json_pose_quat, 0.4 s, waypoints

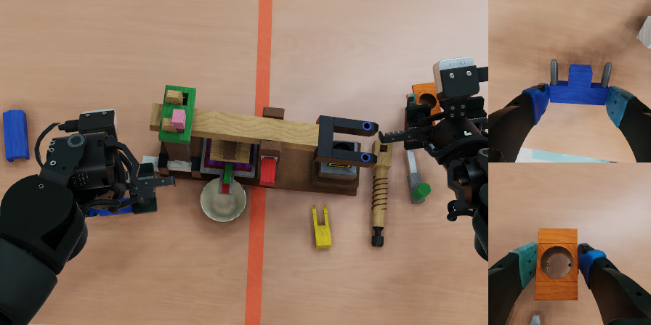R 396 -229 58, 76 13 -64, 17 -98 0, 30. L 246 176 37, 0 0 -100, 15 -99 0, 47. Camera 44 4 914, 29 1 -96, 3 -100 0
{"right": {"position": [0.396, -0.229, 0.058], "rotation": [0.035, -0.902, -0.080, -0.423], "gripper": 0.030}, "left": {"position": [0.246, 0.176, 0.037], "rotation": [0.002, -0.997, -0.077, -0.001], "gripper": 0.047}}

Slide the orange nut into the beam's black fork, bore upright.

{"right": {"position": [0.334, -0.199, 0.121], "rotation": [0.045, -0.911, 0.025, -0.409], "gripper": 0.000}, "left": {"position": [0.241, 0.129, 0.073], "rotation": [-0.150, -0.976, -0.160, -0.015], "gripper": 0.002}}
